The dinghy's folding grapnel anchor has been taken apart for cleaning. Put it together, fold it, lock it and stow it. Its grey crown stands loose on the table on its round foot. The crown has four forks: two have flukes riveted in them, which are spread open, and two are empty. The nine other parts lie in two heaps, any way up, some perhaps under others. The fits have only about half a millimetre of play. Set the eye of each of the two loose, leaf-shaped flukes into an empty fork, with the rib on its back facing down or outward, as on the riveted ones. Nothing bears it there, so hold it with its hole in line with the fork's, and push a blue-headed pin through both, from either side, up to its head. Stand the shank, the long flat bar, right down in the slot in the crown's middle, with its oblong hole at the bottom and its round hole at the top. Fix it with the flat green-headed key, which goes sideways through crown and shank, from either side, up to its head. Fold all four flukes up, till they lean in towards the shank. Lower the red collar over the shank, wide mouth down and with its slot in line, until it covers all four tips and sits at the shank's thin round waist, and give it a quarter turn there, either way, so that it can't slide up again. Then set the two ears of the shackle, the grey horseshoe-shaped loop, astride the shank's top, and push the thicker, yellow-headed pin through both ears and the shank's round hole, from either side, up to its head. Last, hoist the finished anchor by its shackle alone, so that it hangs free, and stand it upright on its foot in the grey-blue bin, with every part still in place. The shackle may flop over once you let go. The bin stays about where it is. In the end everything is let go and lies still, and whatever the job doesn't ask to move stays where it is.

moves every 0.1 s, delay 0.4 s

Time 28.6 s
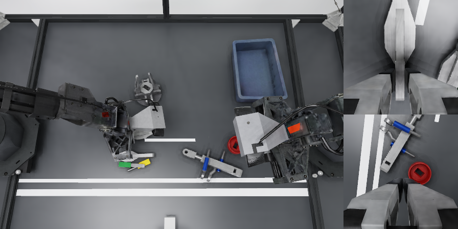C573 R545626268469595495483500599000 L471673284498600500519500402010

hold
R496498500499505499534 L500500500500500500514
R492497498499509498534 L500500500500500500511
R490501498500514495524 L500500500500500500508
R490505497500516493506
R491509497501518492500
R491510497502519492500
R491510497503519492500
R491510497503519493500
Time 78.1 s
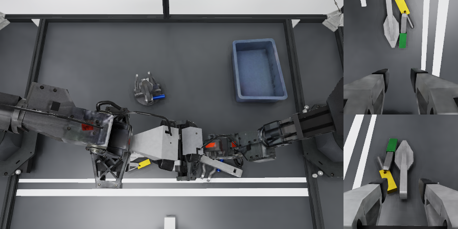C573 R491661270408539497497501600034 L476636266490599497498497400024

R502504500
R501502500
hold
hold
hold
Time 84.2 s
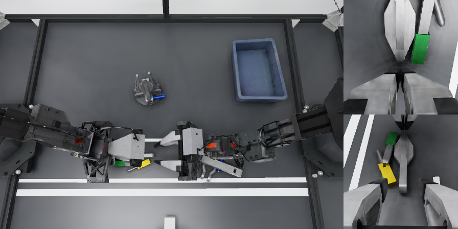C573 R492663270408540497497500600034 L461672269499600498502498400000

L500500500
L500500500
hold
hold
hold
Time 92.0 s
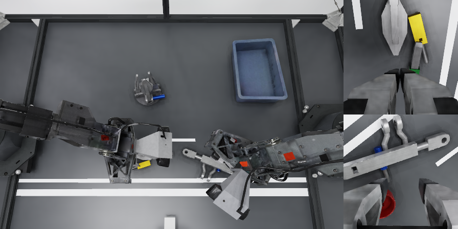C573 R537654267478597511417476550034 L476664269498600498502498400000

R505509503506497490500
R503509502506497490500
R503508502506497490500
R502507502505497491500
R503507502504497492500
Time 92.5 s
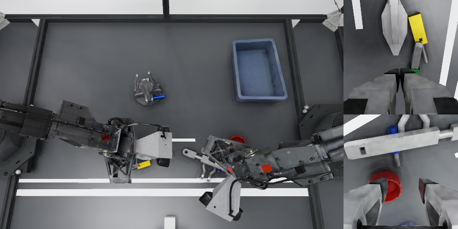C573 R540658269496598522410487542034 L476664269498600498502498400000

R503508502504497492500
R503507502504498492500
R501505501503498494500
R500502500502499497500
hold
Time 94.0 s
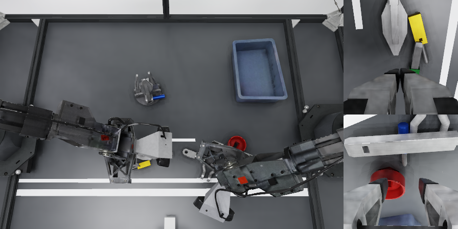C573 R542663271512594532407500536034 L476664269498600498502498400000

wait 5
R501491501497501503500 L500500500500500500536
R500481501495503507500 L500500499500500501536
R499468500492506512500 L500500499500500501526
R499460499490507515500 L500500499499500500506
R500470500492505511500
R502470499492505512500 L513499498498502499500
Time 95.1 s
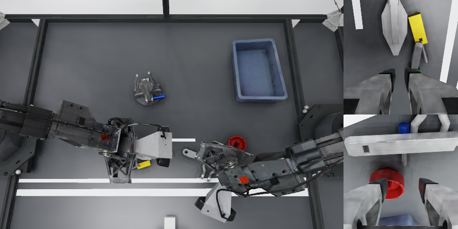C573 R542662271510595531406499535034 L476664269498600498502498400020

R504466498491504513500 L522499499498505499500
R503471498493504512500 L520500500498504499500
R504473500493504511500 L525501501498505499500
R505474501493504511500 L533502501497507498500
R504472500492504512500 L537501501497508498500
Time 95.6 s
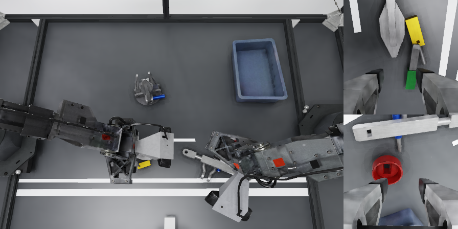C573 R542648270494598519410487541034 L478663268499600497500497400036

R505472500492505512500 L539501502496508497500
R507472500492505512500 L540501502496509497500
R507473500492504512500 L538501503496509497500
R508474501491505512500 L539500504496510496500
R508475501491505512500 L540501504496510495500
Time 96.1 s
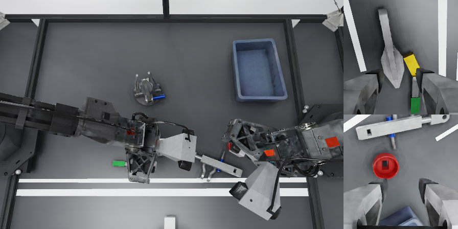C573 R544635269477597509415476546034 L492663268502600493488493401036

R508476501492504512500 L538501504496509495500
R504485500495503507500 L524501503497505497500
R504486501495503507500 L519500502498504498500
R506486500494503508500 L518500502498505498500
R507485501494503508500 L517501502498505497500
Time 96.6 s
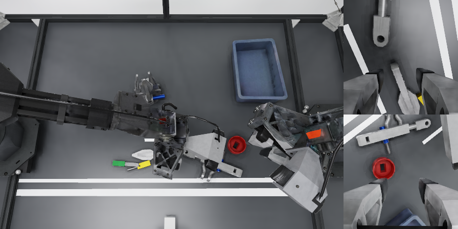C573 R548623269460591499422466553034 L509663270506599487472489405036

R505487501495503507500 L515500503498503497500
R502492501496502504500 L511500502498502498500
R501494501496502504500 L507499502
R501495500496502503500 L504498501
R501494500497502503500 L503499500
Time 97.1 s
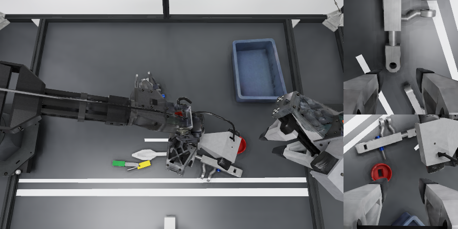C573 R552615269448585493428461558034 L517663271509598483464488408036

R501495500497502503500 L502499500
R501494500497502504500 L502498500
R500496501497502503500
R499499500498502501500
R497501501
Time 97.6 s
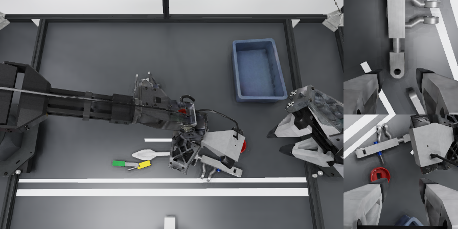C573 R554612269443581490431459560034 L519663271510598482462487408036

R497501500
R497501500
R497502500
R497502500
R498501500
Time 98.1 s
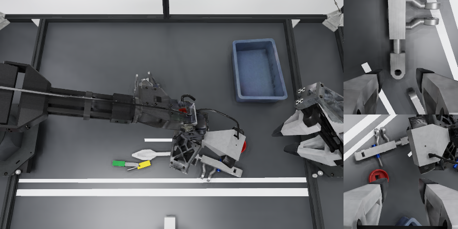C573 R555610269439579489433457561034 L519663271510598482462487408036

hold
hold
hold
hold
L497510500501500501500
L495519499501500502500
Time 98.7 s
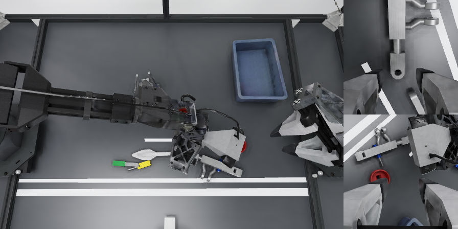C573 R555611269440579490434458562034 L519663271510598482462487408036

L494517499
L494518496
L496518494500501501500
L496519493
L494517492
L494515493
L495511494
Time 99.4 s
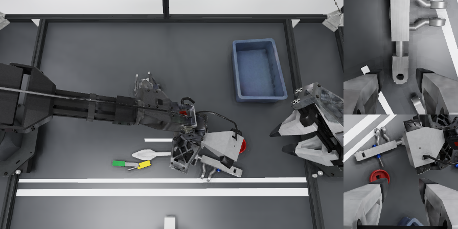C573 R554611269440579490434458562034 L519669272510598482463487408036

L499505499
L503499502501500500500
L503499501
L502499502
hold
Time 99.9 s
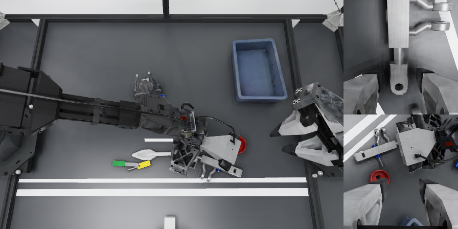C573 R554611269440579490434458562034 L519673270510598482463487408036

hold
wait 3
L500500500500500500464
L500500500499500500464
L500500500500500500479
L500500499500500499481
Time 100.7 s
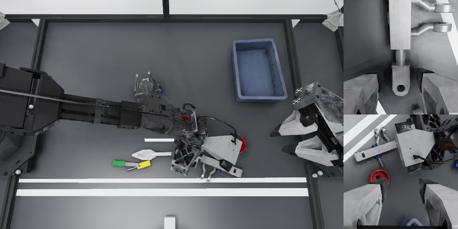C573 R554610269440579490434458562034 L520673271510598483462488408036

L500500499500500499481
L500500500500500500481
L498501500
hold
hold
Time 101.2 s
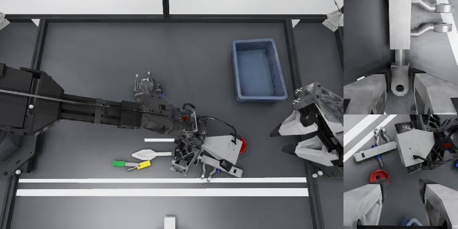C573 R554610269440579490434458562034 L520673271510598483462488408020

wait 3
L499496500
L499491499
L500480500
L501469500
L503463501
L506460500500500496490
L506469501500500496490
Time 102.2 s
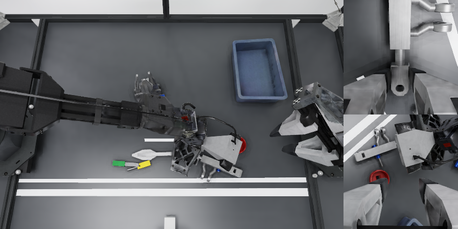C573 R554610269440579490434458562034 L519672271509598483463487408021

L507478500500500496490
L506483500500500497490
L506485500500500497490
L506486500500500497490
L506486501500500497490
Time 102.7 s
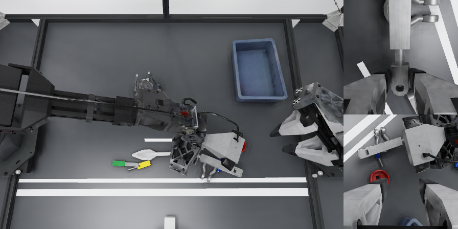C573 R554610269440579490434458562034 L518665271507598482463486408021

L505488500
L503492501
L502496500
hold
hold
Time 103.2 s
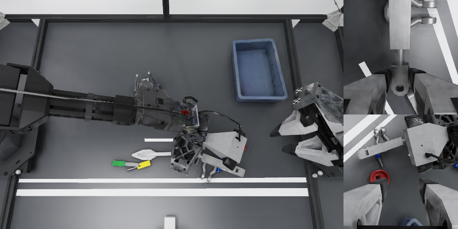C573 R554610269440579490434458562034 L519662271508598482462487408021

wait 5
L501497501501505499490
L502494501502509499490
L503491502503515498490
L504489502503519498490
L504491502503521499490
L503493503503520499490
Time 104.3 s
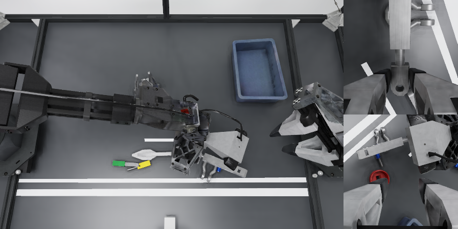C573 R554610269440579490434458562034 L520660271509598483460488409020

L503499504503520500490
L502503504503520501490
L502507505503521501490
L500511504503521502490
L501512505503520502490
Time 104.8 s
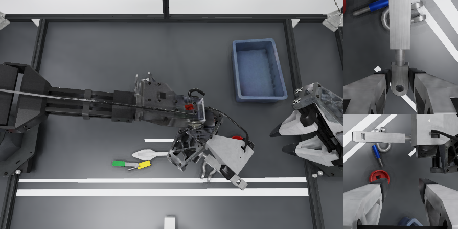C573 R554610269440579490434458562034 L522653271509598484432494427020

L501513504503520502490
L501514505503521502490
L500515505503521502490
L501515505503520502490
L501515506502520502490
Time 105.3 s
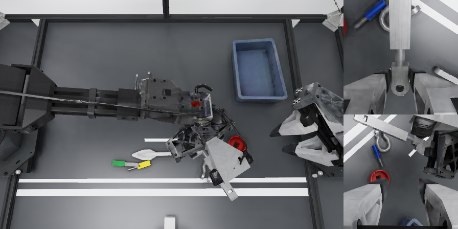C573 R554610269440579490434458562034 L524651272506599486414499450020

L500516505502521502490
L500517506502521502490
L500516506502520502490
L499518505502520503490
L500518505502520503490
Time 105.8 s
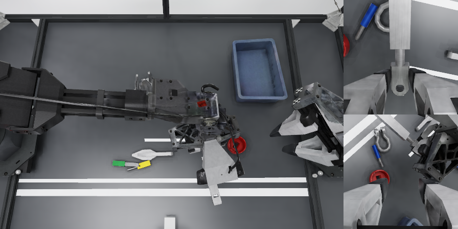C573 R554610269440579490434458562034 L525652274504599489402502481020

L499520505502521503490
L499521505502521503490
L499522505502520503490
L499524505501520503490
L499525505501521503490
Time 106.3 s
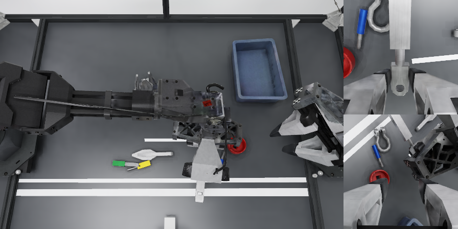C573 R554610269440579490434458562034 L526654276502600491401503514020

L498526505501518504490
L498525505501514504490
L498523503501511503490
L497522503501509503490
L497520503500508503490
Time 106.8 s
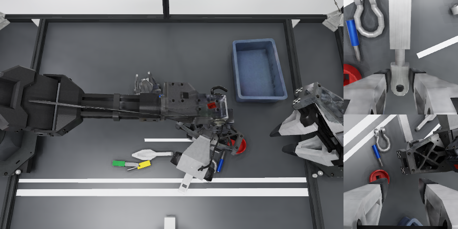C573 R554610269440579490434458562034 L527659277500600494412503547020

L496522503500508504490
L497522503500508503490
L496520503500506503490
L496517503500503503490
L495515502500501504490
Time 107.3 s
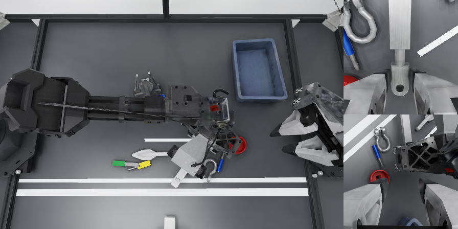C573 R554610269440579490434458562034 L528663278499600495419502559021

L495515502500500504490
L495514500500500504490
L495514501500500503490
L496510500
L497506500
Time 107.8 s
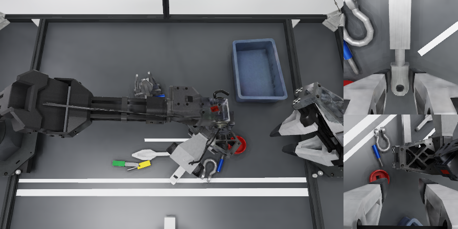C573 R554610269440579490434458562034 L528664278498600495423502563021

L496507501
L497505500
L498502500
L498501499
hold
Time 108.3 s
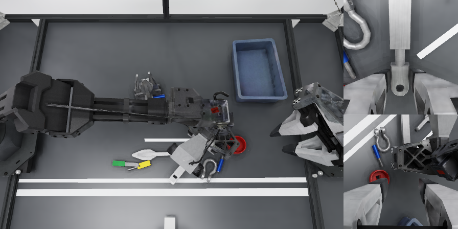C573 R554610269440579490434458562034 L527667279497600495423501563021

hold
L501498501
L501498500
L501498500
L501498500
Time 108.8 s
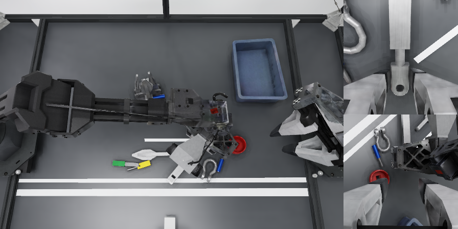C573 R554610269440579490434458562034 L526668279495600495423499563021

L501498500
L501498500
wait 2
L501498500
hold
L501498500
hold
L501501500
L501505500
L501505500
L500507500
L499510500
L498511500
L497514500
L497516500
L497515500
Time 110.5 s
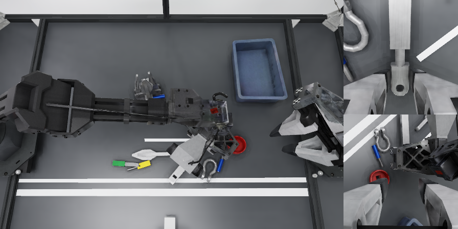C573 R554610269440579490434458562034 L527668279497600495423501563021

L496513500
L496510500
L496509500
L496509500
L496509500
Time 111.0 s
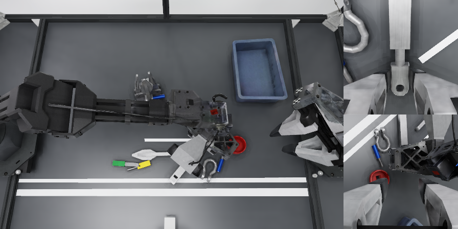C573 R554610269440579490434458562034 L528670279498600495423501563021

L497507500
L498504499
L499502499
hold
hold
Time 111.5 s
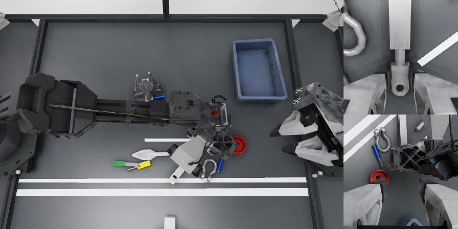C573 R554610269440579490434458562034 L527672279497600495423500563021

hold
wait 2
L500499500500501500514
L500500501500501500511
L500499500500500500508
hold
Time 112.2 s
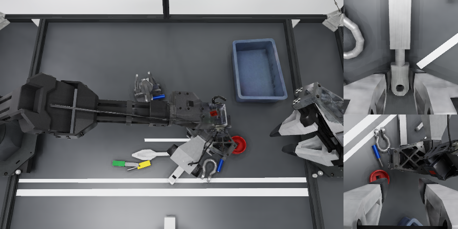C573 R554610269440579490434458562034 L527673279496600495423500563021

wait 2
L504493500500500498500
L508485501500500496500
L508480500500500496500
L507476500500500497500
R498496499500500501500 L505464501500499496500
R497492497500499502500 L504454501500498495500
R492499498502499499500 L498447500501495494500
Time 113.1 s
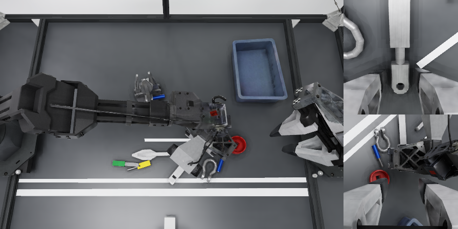C573 R554610269440579490434458562034 L527672279496600495423500564031

R489510497504498494500 L491446501501493494500
R486520497506497489500 L486447501501492493500
R485525498508497486500 L484451499500492493500
R487521499507497488500 L488459499500493493500
R489523499507497488500 L487461499500493493500
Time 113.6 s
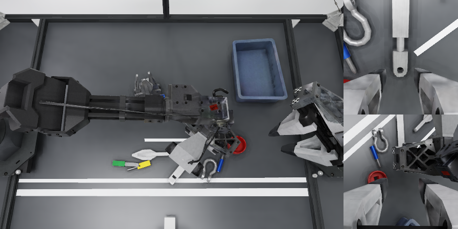C573 R552611269442581491432458561034 L525659279498600496420501561031

R490526500508497487500 L484459498500493492500
R492526500507497488500 L484461500500494492500
R493527500508497488500 L482462499500494492500
R493529501508497487500 L478462498500493492500
R495526501507497488500 L480467498500493493500
